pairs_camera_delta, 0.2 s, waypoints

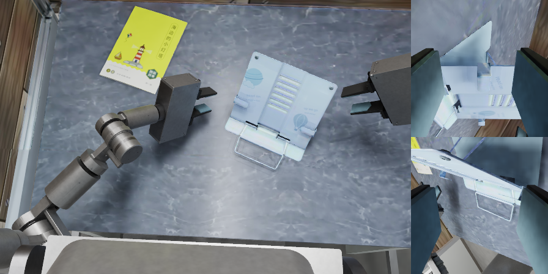R 333 -83 863, -72 11 68, 57 66 49, 46. L 3 -92 953, 70 -24 67, 26 -79 -56, 42. Camera 957, 0 -33 -94

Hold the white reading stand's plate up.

R: position x=+0 y=+0 z=+0 rotation rx=-0.1 ry=+0.0 rz=+0.1 grip=-1 | L: position x=+27 y=+11 z=-12 rotation rx=-0.2 ry=+3.5 rz=+1.5 grip=-1
